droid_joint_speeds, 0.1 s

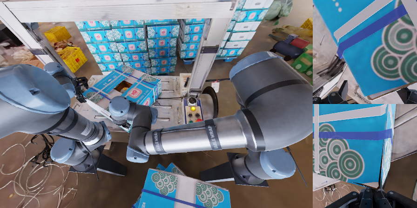R joints 1 -121 -87 -43 78 113, 180 269 141, 20 32 -93, -38 -85 -37, 0. L joints -51 -77 -137 -43 89 96, 389 611 136, 19 14 -97, -82 -52 -23, 88. Camera -115 3 757, 59 7 -80, 7 -100 -4

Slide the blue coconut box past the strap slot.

[-0.04, -0.02, 0.06, -0.06, -0.01, -0.02, 1.00, -0.06, -0.06, 0.04, 0.04, 0.03, -0.07, 0.00]
